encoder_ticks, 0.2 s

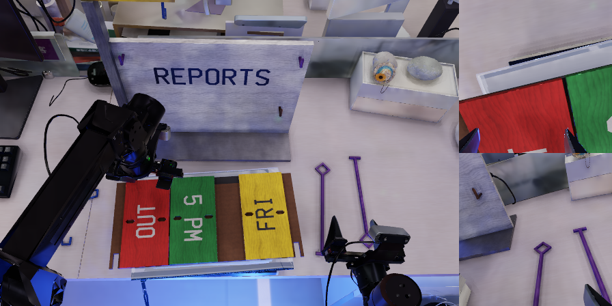R joints -5 6 1 -4 -3 16, 249 -312 134, 98 -3 -18, -8 -96 -27, 88. L joints -28 119 120 -83 -1 -11, 373 108 155, 8 -6 -100, -29 -96 3, 61. Camera 6 -6 899, 49 -7 -87, -10 -99 3
1992,2117,2064,2005,2011,2225,88,1733,3399,3413,1100,2041,1919,61

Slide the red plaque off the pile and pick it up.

1992,2117,2064,2005,2011,2225,88,1744,3419,3442,1090,2025,1798,60
